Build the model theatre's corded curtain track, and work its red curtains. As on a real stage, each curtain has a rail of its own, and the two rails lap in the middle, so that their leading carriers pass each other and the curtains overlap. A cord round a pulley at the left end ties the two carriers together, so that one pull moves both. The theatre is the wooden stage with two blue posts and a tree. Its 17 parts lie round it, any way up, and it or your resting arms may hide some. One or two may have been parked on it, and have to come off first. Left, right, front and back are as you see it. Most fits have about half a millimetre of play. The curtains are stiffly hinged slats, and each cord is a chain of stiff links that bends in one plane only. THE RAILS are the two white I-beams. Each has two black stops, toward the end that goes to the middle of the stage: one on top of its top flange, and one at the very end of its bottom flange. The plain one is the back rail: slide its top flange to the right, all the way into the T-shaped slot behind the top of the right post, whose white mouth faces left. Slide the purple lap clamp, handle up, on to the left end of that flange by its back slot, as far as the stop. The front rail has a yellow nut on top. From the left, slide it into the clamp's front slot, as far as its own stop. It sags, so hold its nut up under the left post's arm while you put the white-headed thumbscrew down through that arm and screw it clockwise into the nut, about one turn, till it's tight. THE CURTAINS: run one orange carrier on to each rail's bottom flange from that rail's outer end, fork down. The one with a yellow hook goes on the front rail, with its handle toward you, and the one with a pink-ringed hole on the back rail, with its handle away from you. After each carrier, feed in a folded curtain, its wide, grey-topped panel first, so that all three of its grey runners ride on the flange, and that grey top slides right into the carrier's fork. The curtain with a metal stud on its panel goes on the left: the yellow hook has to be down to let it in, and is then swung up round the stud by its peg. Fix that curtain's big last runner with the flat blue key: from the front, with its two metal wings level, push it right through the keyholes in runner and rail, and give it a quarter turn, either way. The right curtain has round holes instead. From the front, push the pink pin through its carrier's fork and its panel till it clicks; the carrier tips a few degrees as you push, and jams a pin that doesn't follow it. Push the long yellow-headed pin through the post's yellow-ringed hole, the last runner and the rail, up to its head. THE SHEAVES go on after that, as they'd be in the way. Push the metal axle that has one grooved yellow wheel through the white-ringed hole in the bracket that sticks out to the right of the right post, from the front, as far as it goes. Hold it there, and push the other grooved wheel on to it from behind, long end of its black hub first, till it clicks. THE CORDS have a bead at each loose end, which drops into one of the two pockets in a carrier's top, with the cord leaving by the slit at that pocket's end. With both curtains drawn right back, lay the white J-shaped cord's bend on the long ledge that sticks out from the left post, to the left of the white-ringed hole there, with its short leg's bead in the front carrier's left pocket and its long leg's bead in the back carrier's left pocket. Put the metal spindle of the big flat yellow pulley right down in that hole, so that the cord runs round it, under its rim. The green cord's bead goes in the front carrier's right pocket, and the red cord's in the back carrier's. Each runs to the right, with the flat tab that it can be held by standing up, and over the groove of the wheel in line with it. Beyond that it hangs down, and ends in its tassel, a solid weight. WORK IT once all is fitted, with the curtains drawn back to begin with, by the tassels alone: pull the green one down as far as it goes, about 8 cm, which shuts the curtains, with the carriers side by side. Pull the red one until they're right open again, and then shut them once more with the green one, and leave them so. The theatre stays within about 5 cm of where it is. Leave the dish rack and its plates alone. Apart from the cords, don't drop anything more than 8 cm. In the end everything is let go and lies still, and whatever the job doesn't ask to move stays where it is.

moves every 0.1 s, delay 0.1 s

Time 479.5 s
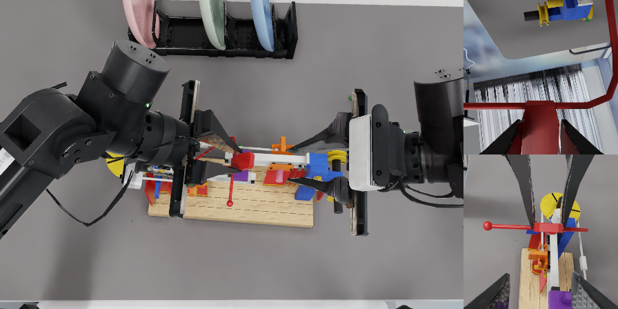C565 R523620303418555515506482598036 L506627307580559507506481598021

L508500499502500496490
L507501499501500497490
L507500499501500497490
L506498499502500497490
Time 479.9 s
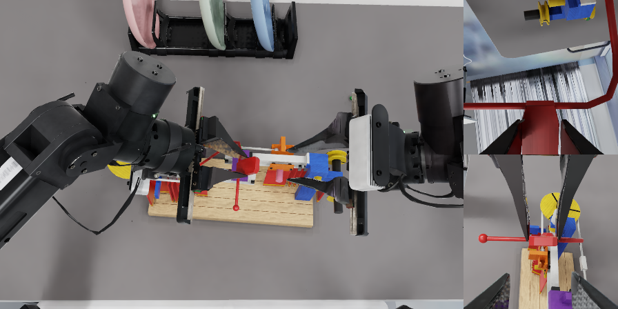C565 R523620303418555515506482598036 L508629306581558507504481598021

L504496500502500497490
L503495501502501497490
L502495501
L502496501
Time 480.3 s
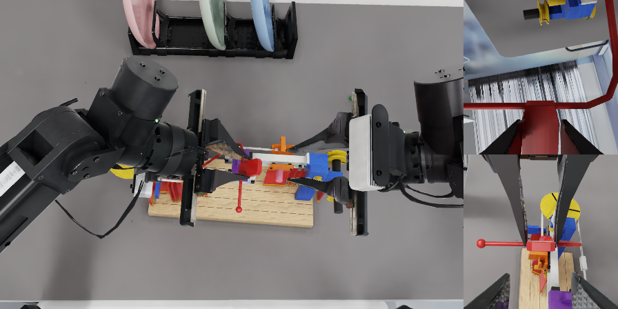C565 R523620303418555515506482598036 L509629306581558508504481598021

L502496500
L502496499
L501497499
hold
